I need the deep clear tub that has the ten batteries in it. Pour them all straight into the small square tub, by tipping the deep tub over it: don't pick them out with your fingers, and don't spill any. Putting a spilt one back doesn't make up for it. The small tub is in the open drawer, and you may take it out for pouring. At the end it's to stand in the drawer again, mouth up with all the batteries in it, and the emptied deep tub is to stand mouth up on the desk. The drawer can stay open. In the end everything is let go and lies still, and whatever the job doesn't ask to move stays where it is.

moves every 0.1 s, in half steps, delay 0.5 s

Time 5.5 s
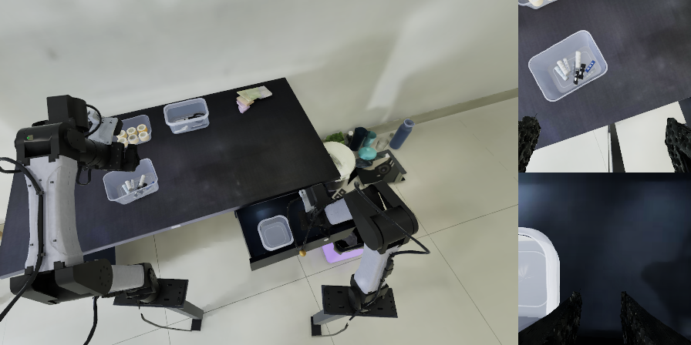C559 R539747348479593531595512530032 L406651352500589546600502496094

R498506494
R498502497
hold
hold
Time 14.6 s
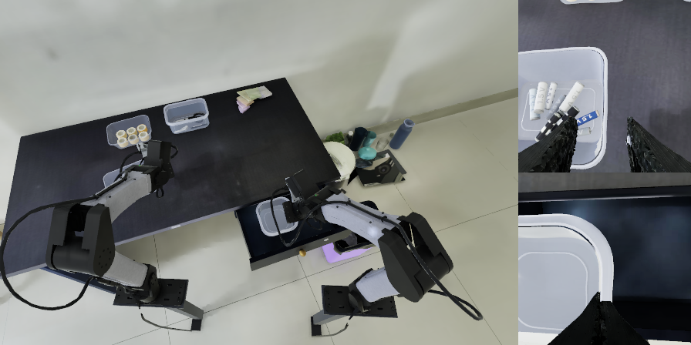C559 R524716342477592531595514529002 L406702377457571556587516546039

R485492511 L490512517499498498500
R469482522499498498499 L480524534
R445480537 L476530542
R432492542496496498499 L478518548506500498500
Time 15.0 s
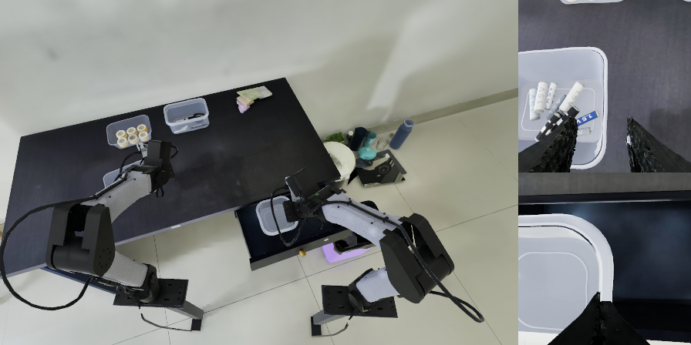C559 R524716342477593531595513530002 L406702377457571556587516546039

R429506534492494496499 L488504551510504497500
R450514516492496496499 L496494545512504496500
R450514519492498496499 L496494542512506496500
R443518524492498496499 L495496541509506496500
R427518536492498496499 L492500540508506497500
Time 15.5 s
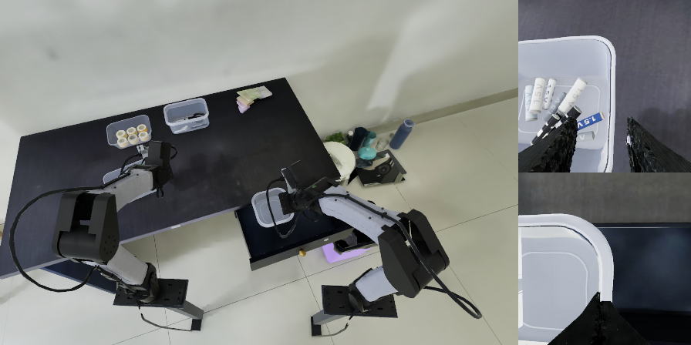C559 R516709351476591533594514532002 L401710379455573550585520548039

R442522522492498496499 L496498535508506497500
R444522521492498496499 L499494533508506497500
R440522523492498496499 L502492533508506497500
R426522534492498496499 L499494533508506497500
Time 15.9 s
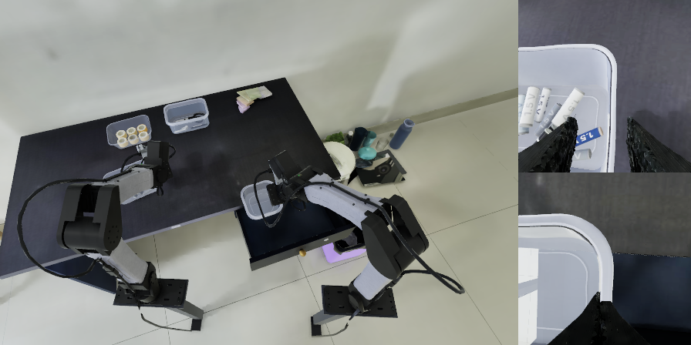C559 R507708357475591532593513535002 L400713382455573552585518549039

R442528519492498496499 L499492530508506497500
R446530517491498494499 L500490527508506497500
R442530519490498493499 L502488526508506497500
R427528533491496494499 L502490526505506496500
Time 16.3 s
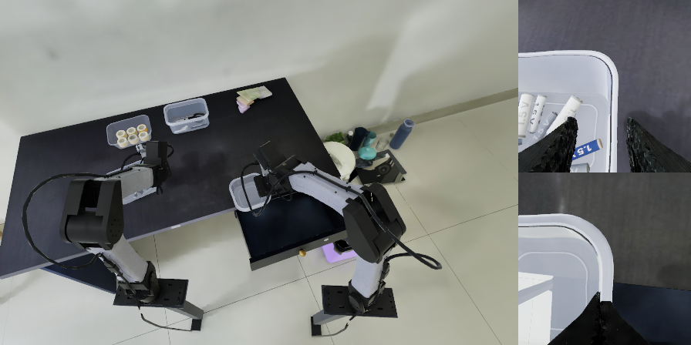C559 R499707363474591532592513537002 L399714384455573552585518549039

R443534517491498494499 L502492523505504496500
R448550510490496493499 L502490523505504496500
R447562511487496492499 L502490520506504498500
R448562513490496493499 L504488522506506498500
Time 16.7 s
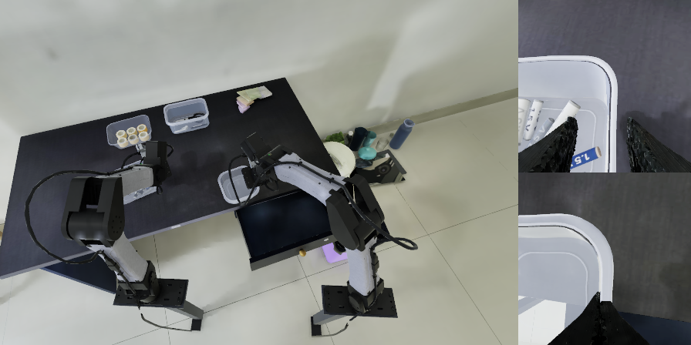C559 R490706370473591532591513539002 L398715385455572553585518549039

R467576499490498493499 L504486522506506498482
R487582482489498491499 L504488519505504496482
R492576481491498494499 L504488519505504496470
R492576481491500494499 L502490516505504496479
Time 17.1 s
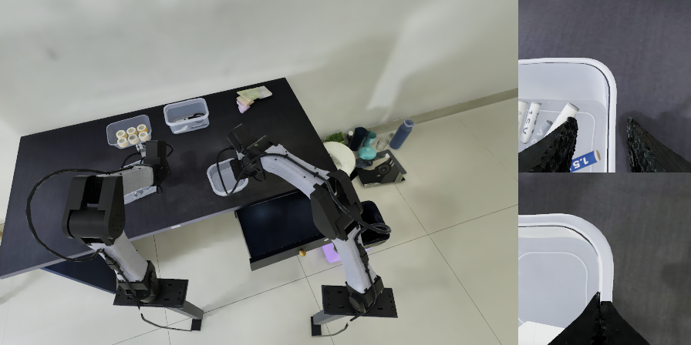C559 R480706377472591531590514541002 L398716385455573552585518549039

R491576484492500496499 L503494510503504498494
R486568488495500496499 L503496508
R486564488 L503484508
R485562489 L502472506
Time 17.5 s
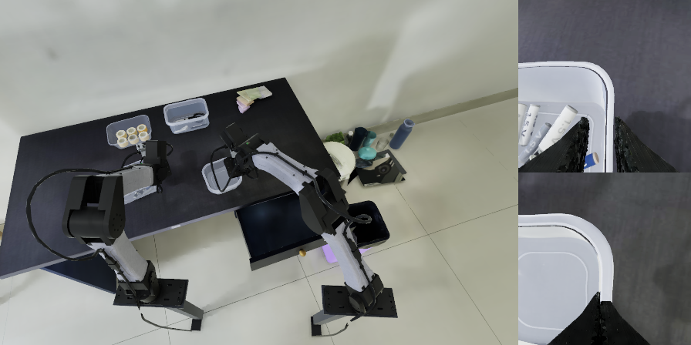C559 R477710379473591530590513541002 L398715387456572553586517548007

R487560489496500498531 L505444504
R487558489496500498531 L506420495
R489556488493500497520 L513400481500500503500
R489554488493500497500 L521386468501502504500
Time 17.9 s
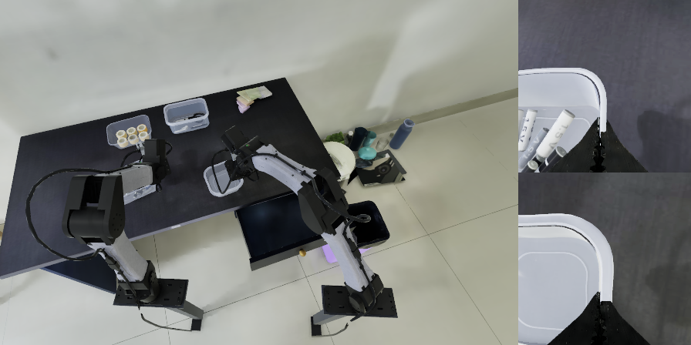C559 R478713378474592529590513541002 L398715387456572554586517547002

R487552489493500497500 L519408464
R489532488495500496500 L535426453498506504500
R492504489 L544442441494508505500
R496482495 L539448442495506506500
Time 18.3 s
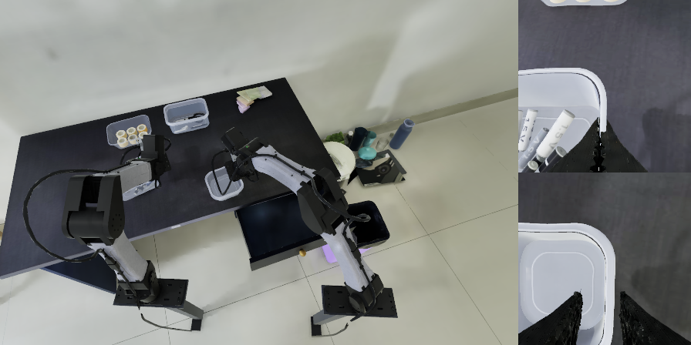C559 R477714378474592529590513541031 L399709390459573555588514546001

R504446499 L546448437497508507500
R510418500 L547454432497508507500
R513408498 L543464430496506508500
R541416492 L542470425496506508500
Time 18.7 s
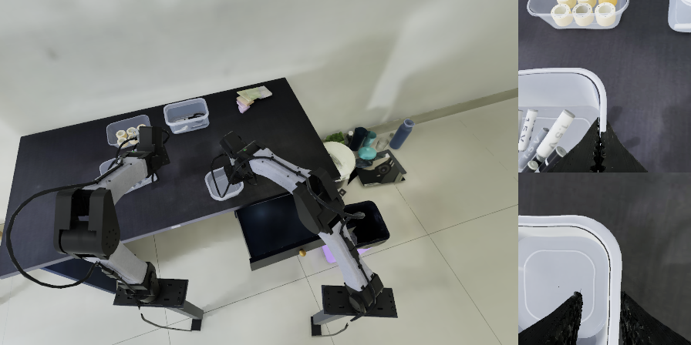C559 R476719377475593527590512542031 L404698387462572558590513542001

R570428484 L537478421494504509500
R588428481 L531480421494502512500
R601422486502502499500 L528478423495502514500
R602422491507500503500 L524476424496500515500
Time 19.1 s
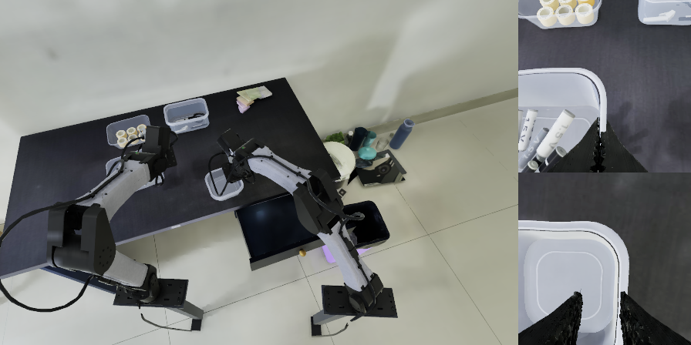C559 R474712378473592528590513542031 L415690382469571563594511534001

R599434487507498503500 L522476425498500514500
R568444495509496506500 L504480438498498514500
R562446500510494507500 L501478440498496514500
R566446499511494509500 L504478440499496516500
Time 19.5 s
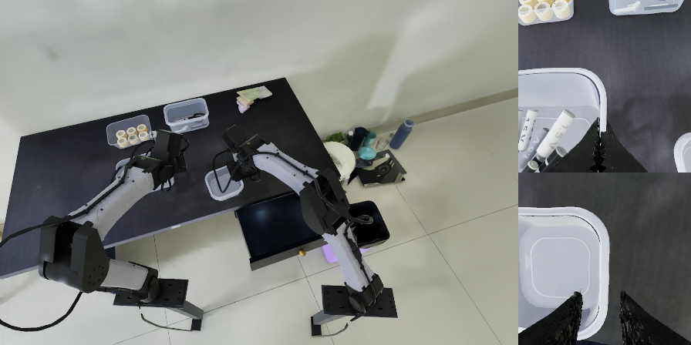C559 R484709375478594526591511540031 L426687375476572565596509526001

R581446496510494507500 L516472437501500514500
R563442501511496509500 L504468448504498512500
R558440502513494511500 L488464459507494513500
R562446497511492509500 L481462467507492513500
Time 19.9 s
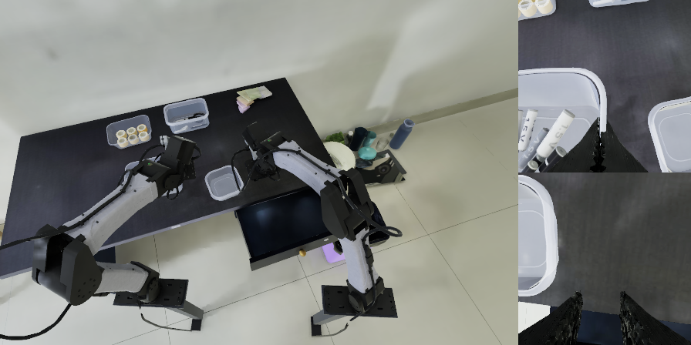C559 R500707373481595525592508538031 L435685368479573565598510520001

R577452491509494509500 L485464469506494515500
R561450495510494507500 L483464473507494513500
R559450497511494509500 L475468479507492513500
R561452493511492509500 L467470482507492513500
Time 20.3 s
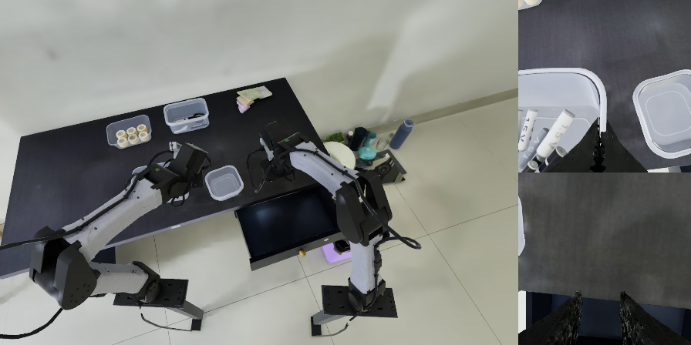C559 R511705373483595527593506537031 L441685363482575564598510515002

R578454488510492507500 L468470483508492514500
R560454494510494507500 L468470483508492514500
R554454493510492507500 L468470483508492514500
R549458492509490509500 L471474487507494513500
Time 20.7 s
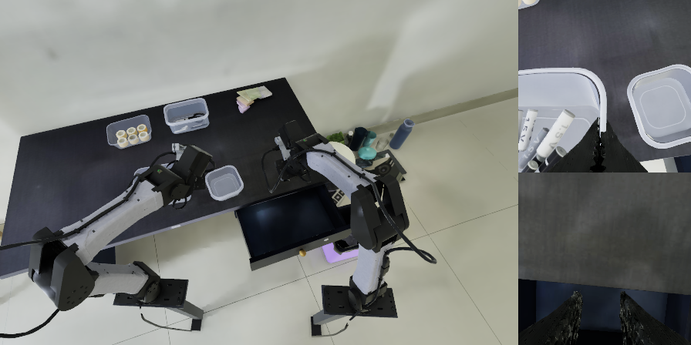C559 R524703371483595528593505537031 L443684361483575564598511514002

R555460487507492507500 L477482492504494509500
R552460490509494509500 L485494496503496508500
R538460487507492507500 L492500499
R521464488507492507500
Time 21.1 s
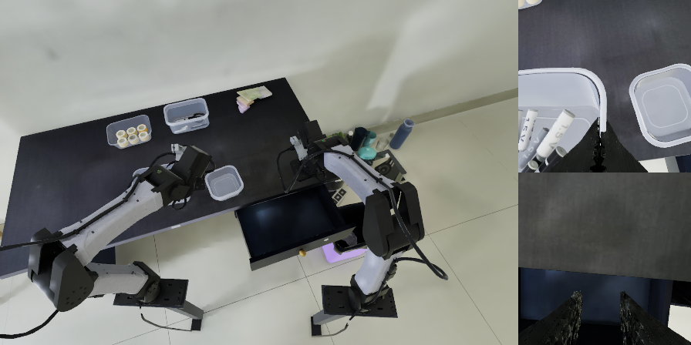C559 R534702371484594530593504536031 L442683360481574565598512515002

R516466488507492507500
R514468485506492508500 L502504499
R518466487506494508500 L502504499
R517464490507494507500 L502504499
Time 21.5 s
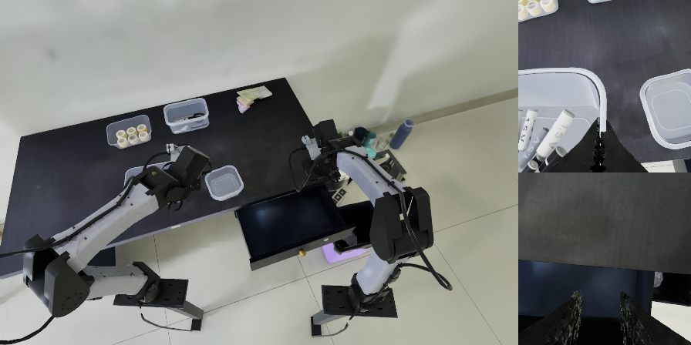C559 R543701371484594530593504536031 L439680359477571566597515518002

R516464488507494507500 L500504500
R515466487506494508500 L500504500
R512466486506494508500 L500504500
R508466487506494508500 L500504500
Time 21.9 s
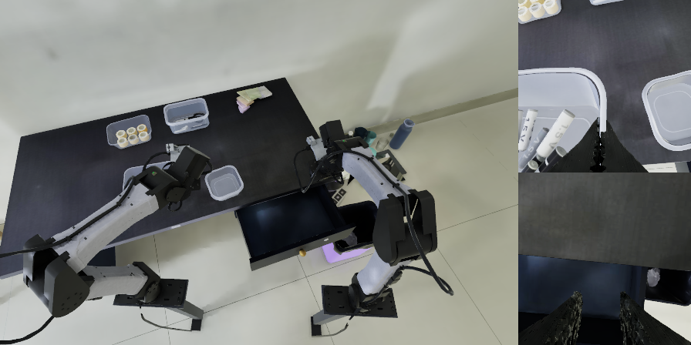C559 R546701370484594531593504537031 L439680359476571566597516518002

R501468487505494506500 L500504500
R498468487505496506500 L500504500
R498468487505496506500 L500504500
R498468487505496506500 L500504500
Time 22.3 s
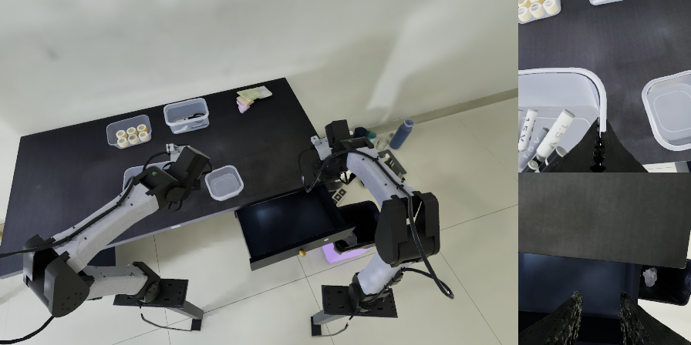C559 R549700370484594531593503537031 L439680359476571566597516518002

R498474487503496508500 L502504499
R501486487
R500500490
R500508493
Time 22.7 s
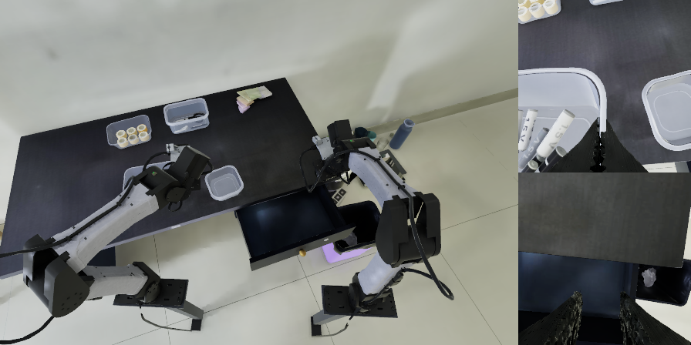C559 R549698370483593533592504538031 L439680359476571566597516518002

R499506496
R500506497
R500504500
hold
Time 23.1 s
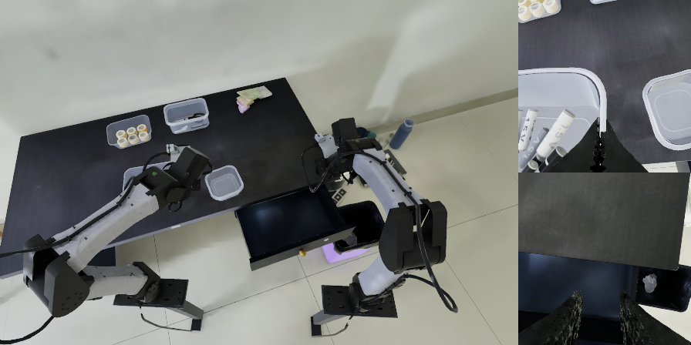C559 R549695369480592534592505540031 L439680359476571566597516518002

hold
hold
L519498506496500495500
L534496510495498489500
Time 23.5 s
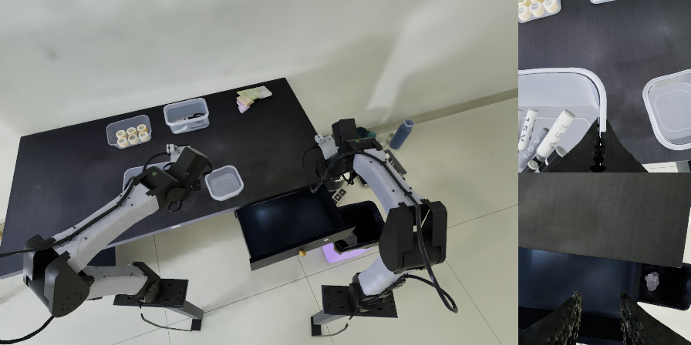C559 R549696368479592533591506540031 L439680359476571566597516518002

L563492519489498481500
L584490523483498473500
L587494521480498472500
L587500514477496472500
L587504511474496472500
L583506509473496473500
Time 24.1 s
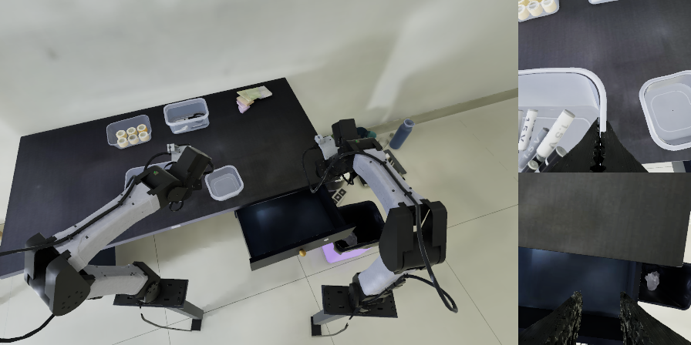C559 R549696368479592533591506540031 L442679360478572566597512519002

L586508509472496471500
L587508508472496471500
L584510506472498471500
L586512507472498471500
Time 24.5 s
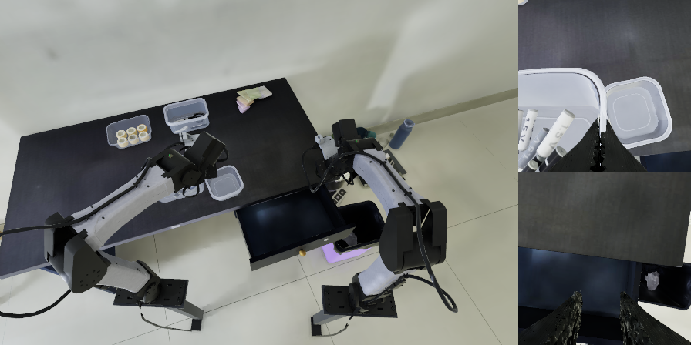C559 R549696368479592533591506540031 L456676366488578562598499520002

L588514506471498469500
L587512504472498471500
L591514503471498469500
L592516505469498471500
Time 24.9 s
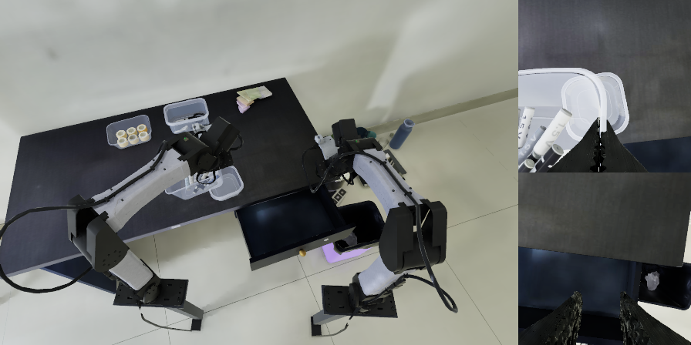C559 R549696368479592533591506540031 L469675370500583556596485523002

L587516504470498472500
L581520503471500474500
L571522496471500477500
L564520493472500478500
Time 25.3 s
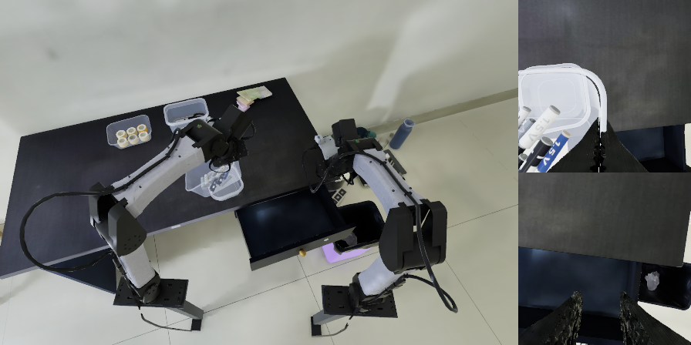C559 R549696368479592533591506540031 L481674374511586550593473526002

L556520492476502480500
L549522489477502485500
L539522486479502488500
L537520490482502488500
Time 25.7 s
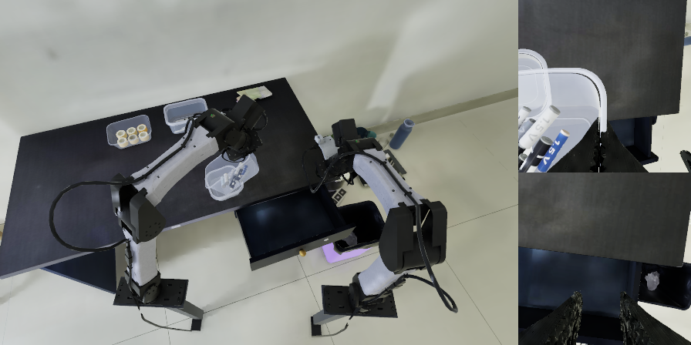C559 R549696368479592533591506540031 L493674378522587544588463530002

L535520487481504491500
L535520490483504490500
L536520491483504490500
L535522490483504490500
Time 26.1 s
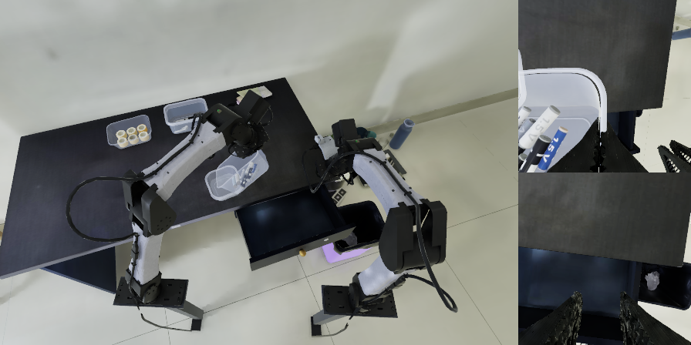C559 R549696368479592533591506540031 L499674380528587540584458533002

L532520489483504490500
L527520486484504492500
L521520485484504495500
L519520486486504495500
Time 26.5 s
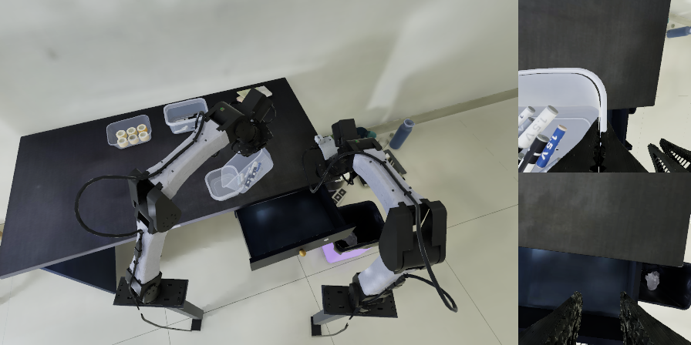C559 R549696368479592533591506540031 L501674381530587539583456534002

L519520486488504497500
L518520487488504497500
L516518488489504498500
L510512490492504499500
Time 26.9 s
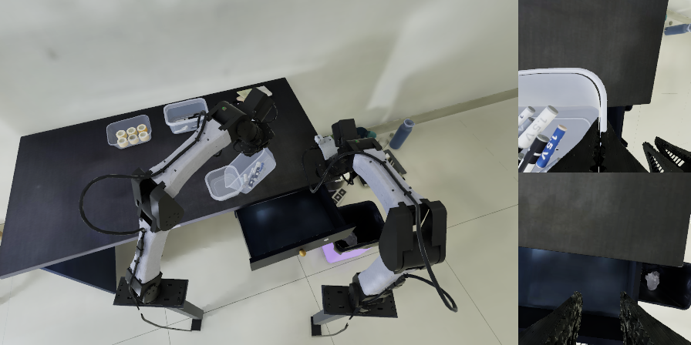C559 R549696368479592533591506540031 L503674381532587538582454535002

L504504492
L499498496
hold
L498496501
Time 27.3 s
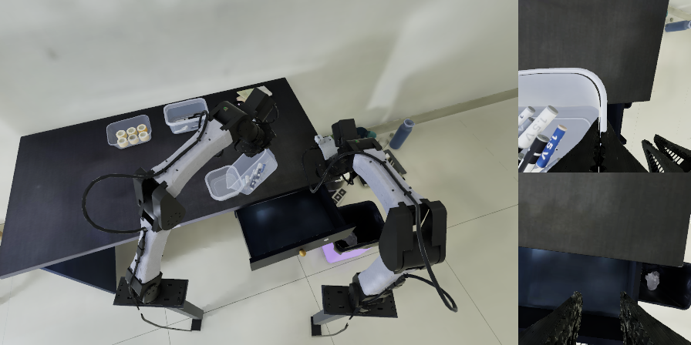C559 R549696368479592533591506540031 L505676380534588535581455536002

L500496503
L500496503
L500496503
hold
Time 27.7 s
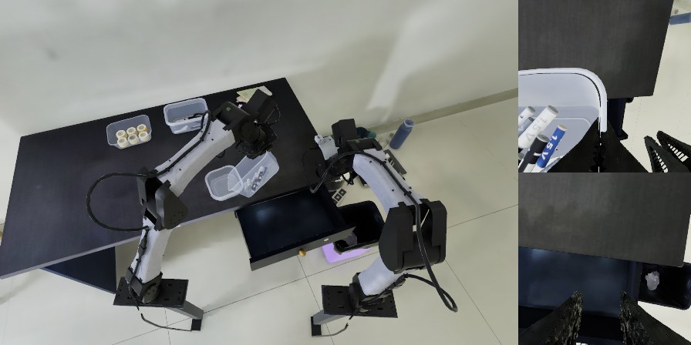C559 R549696368479592533591506540031 L505677379534588532582455536002

hold
hold
L490504510494496492500
L480504517488492484500
L472506523483490473500
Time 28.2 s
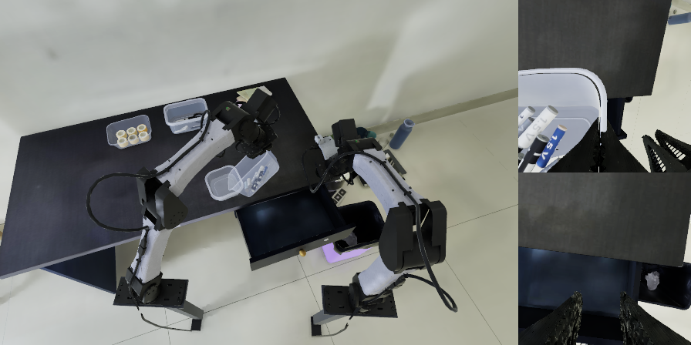C559 R549696368479592533591506540031 L505676379535588532582455536002

L462504533481488464500
L463486537483486456500
L470456534489488447500
L478434531492490441500
L480432524494492440500
L482440520495494445500
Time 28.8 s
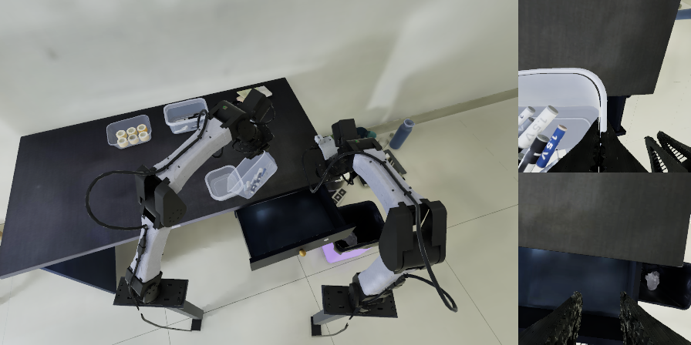C559 R549696368479592533591506540031 L501683381537590524578456545002

L486452515494496450500
L493454510498498457500
L496452505501498460500
L497450502503500463500
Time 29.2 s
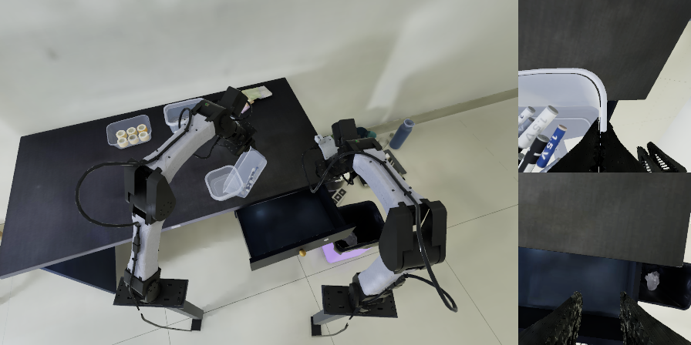C559 R549696368479592533591506540031 L493684387552583518563448557002

L495446504506500464500
L492446506507498465500
L488450504507498468500
L488450504507498468500
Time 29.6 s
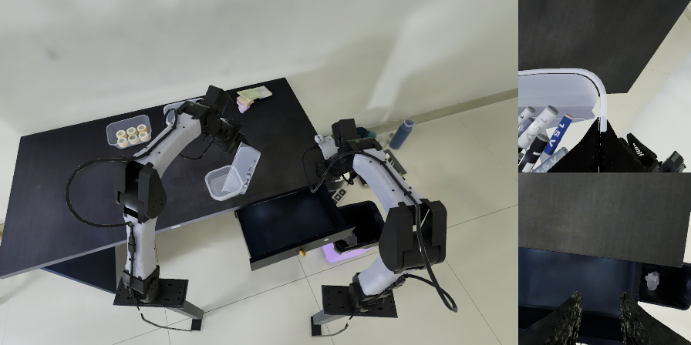C559 R549696368479592533591506540031 L489686390563576515552444564001

L488450504507500468500
L485450503505500466500
L481448504505500466500
L477448502503498463500
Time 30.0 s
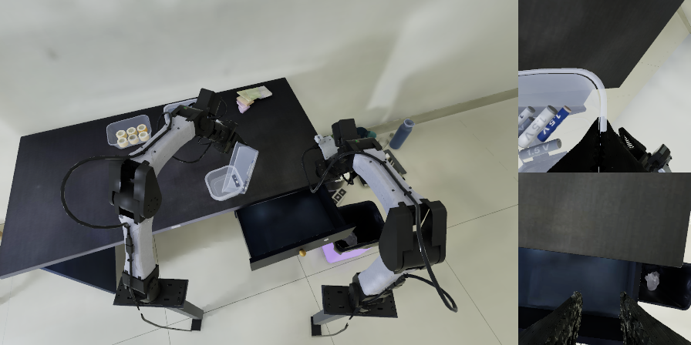C559 R549696368479592533591506540031 L486686391571569515544440567002

L474446504505498462500
L468442503503498456500
L464440504503498453500
L462436503504498450500
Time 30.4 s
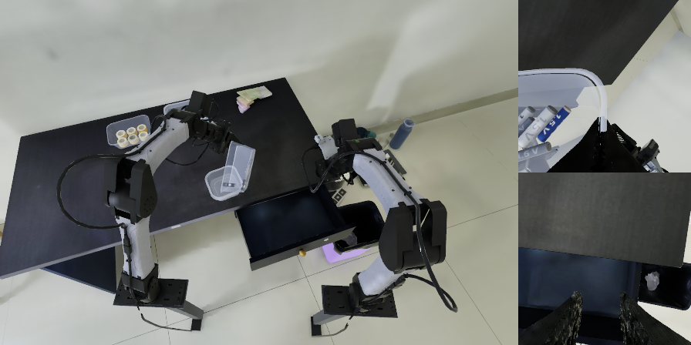C559 R549696368479592533591506540031 L483687392575564516538439569001

L468432501506500454500
L476428498508502457500
L490430493510504466500
L490436490511504470500
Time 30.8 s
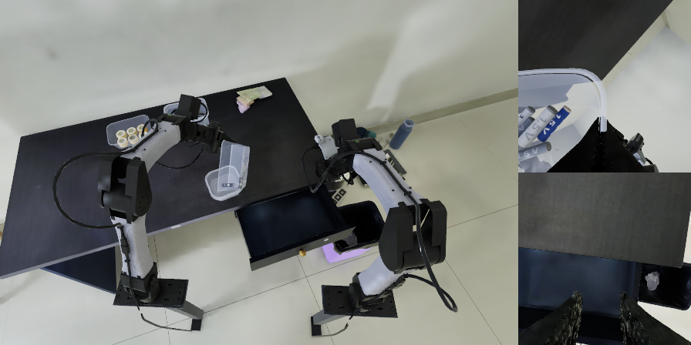C559 R549696368479592533591506540031 L475688395583553518524437574001

L487444489508504474500
L483454490507502475500
L480460492507502475500
L483462490508502480500
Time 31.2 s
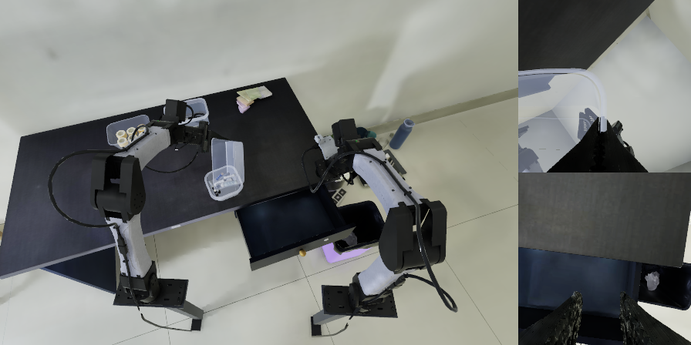C559 R549696369479592533591506540031 L471685397590540520512436576002

L486460491509502481500
L486460491509502481500
L488462487508502484500
L491464487511504487500
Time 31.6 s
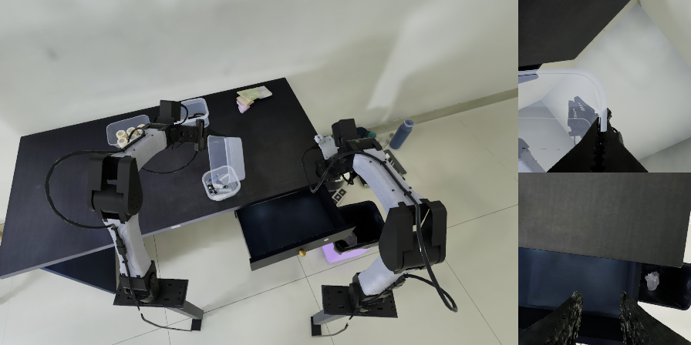C559 R549696369479592533591506540031 L470683397592533520506436577002

L493464487510504490500
L495464486511504492500
L494468485510504493500
L494468485511504495500
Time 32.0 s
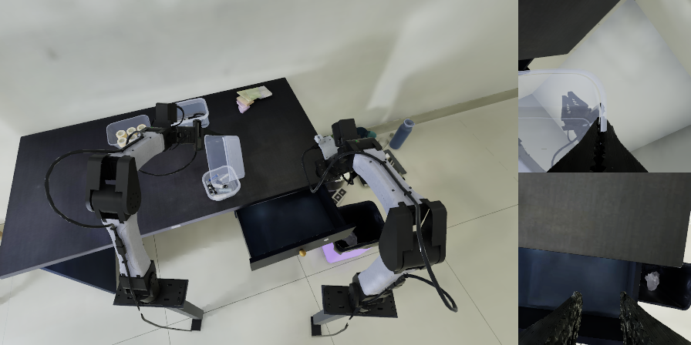C559 R549696369479592533591506540031 L468683398594528521501437578001

L495472489509502496500
L497482492508502497500
L499496496
L499506498
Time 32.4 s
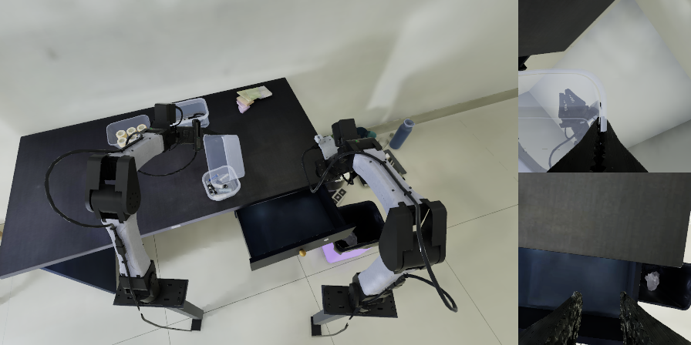C559 R549696369479592533591506540031 L468682398594526521500437577001

L500506500
L498506501
L500506503
L500506503
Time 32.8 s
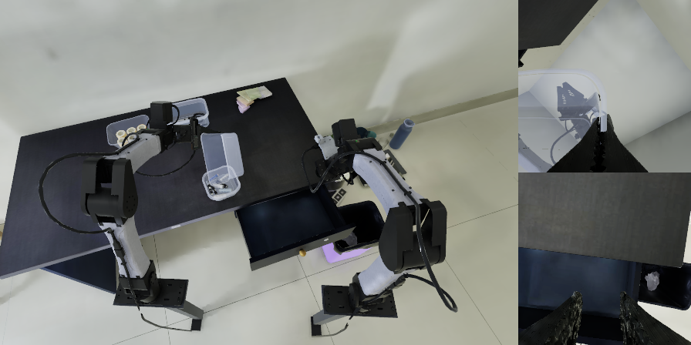C559 R549696369479592533591506540031 L467677396595522521499433574002

L501506502
L500504503
L498504501
L501504502
L490500500500500507500
L480496500501500514500
L462488498505500531500
L449482498510500545500
L440492492510500555500
L434514481505500561500
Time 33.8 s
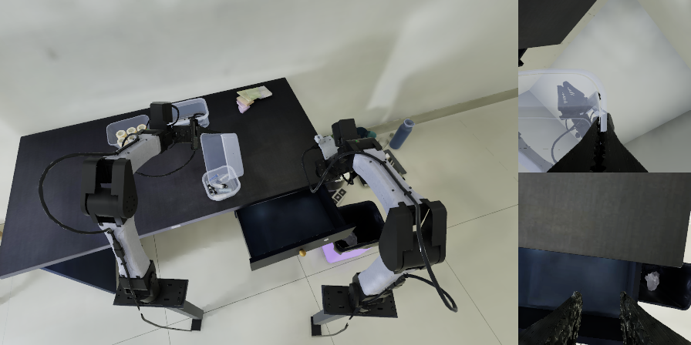C559 R549696369479592533591506540031 L467677396595522521500433574001

L433532472500500564500
L432542470498500566500
L432546470498502566500
L428546473499502567500
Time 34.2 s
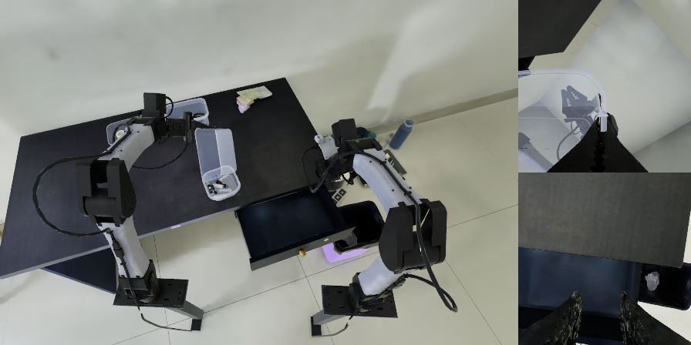C559 R549696369479592533591506540031 L460669398590535524511426566001

R484502502 L428544476502502568500
R466502505 L425544475502502568500
R441504511 L431540476504502564500
R422506512498502501500 L432530478506502560500
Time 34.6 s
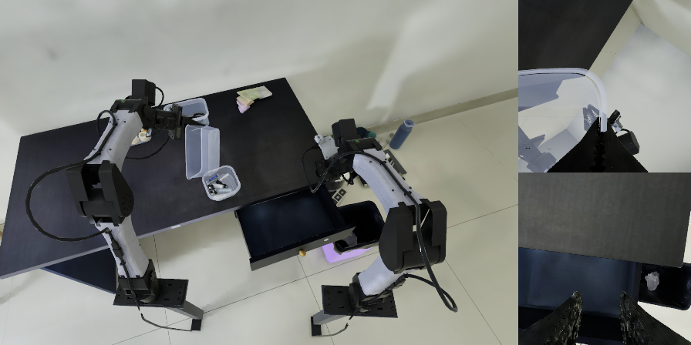C559 R549696369479592533591506540031 L452669396580554527528427563001

R422506515 L439518480509502553500
R425508515498506501500 L441516476508502551500
R426508517498506501500 L442522475505502551500
R426506517498506501500 L444528477504502549500
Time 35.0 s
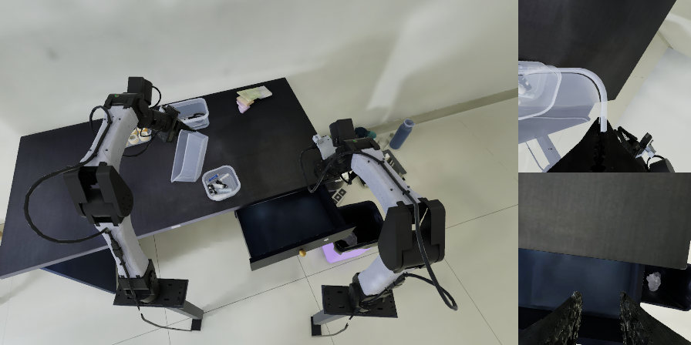C559 R543696369478592532591507542031 L443676395560574529549437560001

R423506516498506501500 L443532479505502551500
R422508515497508500500 L442532481508502551500
R426508514497508500500 L442524488512502551500
R427512511496508498496 L442520495515502551500
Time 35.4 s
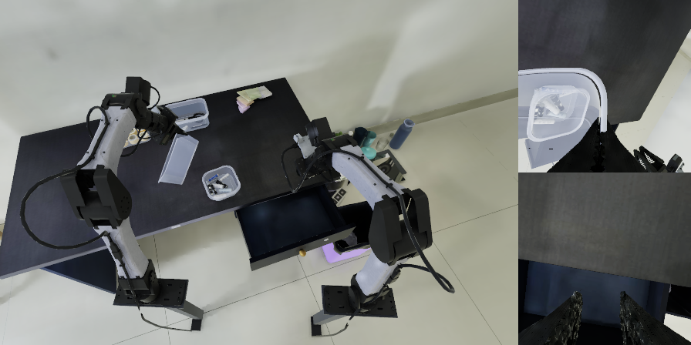C559 R530698371477592530590508543031 L436677394547582533560443556002

R429514507494506499500 L444518501518504552500
R432514505493506497500 L445518503518504552500
R431518500492506496500 L445520503518504552500
R433520499491506494500 L442518505518502552500
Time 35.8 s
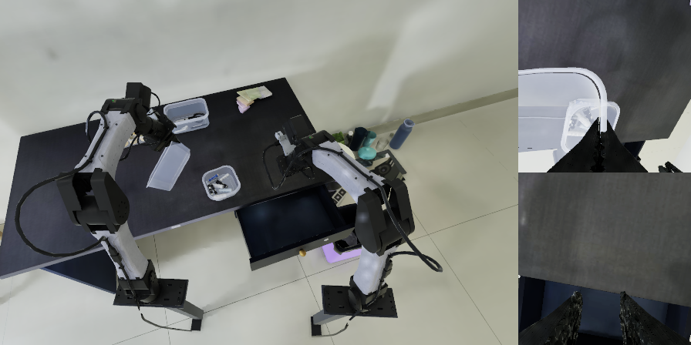C559 R515698374475592530589510544031 L430683390532589533569455556002

R436522497491506494500 L443516507518502552500
R438532496488506494500 L440516509519502553500
R439540495488506494500 L440516509518502556500
R445544495489506491500 L440514509519502553500
